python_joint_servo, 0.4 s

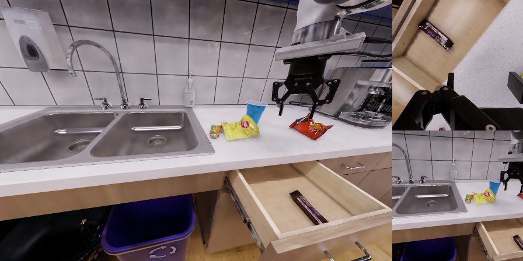R joints 2 10 1 -121 -3 122 58, 524 24 326, -15 -5 -99, 81 57 -15, 69. Camera 250 407 441, 86 -23 -46, -24 -97 5
arm.servo_j([0.039, 0.174, 0.021, -2.115, -0.048, 2.133, 1.019])
arm.gripper.move(0.069)

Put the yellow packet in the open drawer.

arm.servo_j([0.091, 0.572, -0.003, -1.403, 0.039, 1.740, 1.453])
arm.gripper.move(0.077)
